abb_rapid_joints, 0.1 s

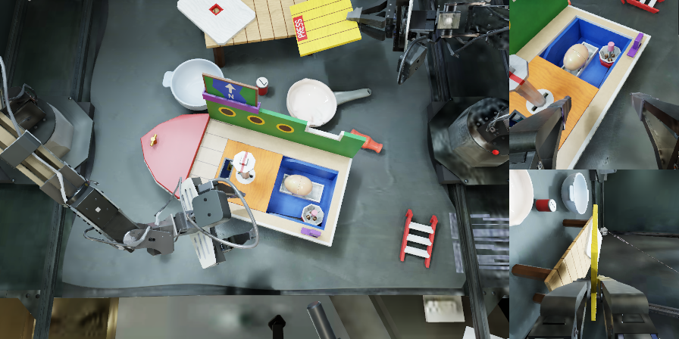R joints -59 -20 64 -68 -47 -47, 192 -176 190, 21 93 -29, 5 29 96, 6. L joints -41 15 27 81 47 -119, -178 31 114, 26 -81 -53, -95 -31 0, 62. Camera -313 20 825, 30 -1 -95, 0 -100 1
T_ROB_R: MoveAbsJ [-59.0,-19.5,63.7,-68.1,-47.2,-47.2], vmax, fine, tool0;
T_ROB_R: g_MoveTo 5.6;
T_ROB_L: MoveAbsJ [-41.2,14.9,26.8,80.7,47.3,-119.3], vmax, fine, tool0;
T_ROB_L: g_MoveTo 62.0;

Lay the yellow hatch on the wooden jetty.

T_ROB_R: MoveAbsJ [-64.5,-6.8,59.4,-66.5,-58.5,-55.3], vmax, fine, tool0;
T_ROB_R: g_MoveTo 0.0;
T_ROB_L: g_MoveTo 62.8;
